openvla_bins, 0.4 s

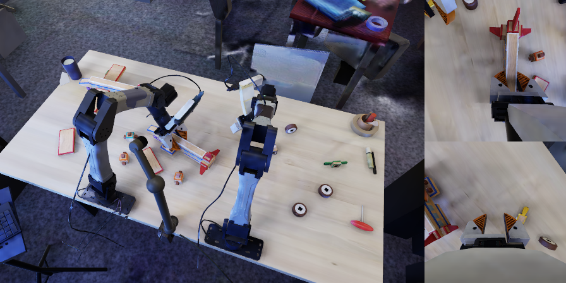R 130 -60 1196, -31 21 93, 84 -39 37, 56. L -133 8 1155, 42 70 57, -54 70 -46, 31. Camera 1037, 0 -53 -85

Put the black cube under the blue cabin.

163 140 112 92 162 139 151 128 128 128 128 128 128 0
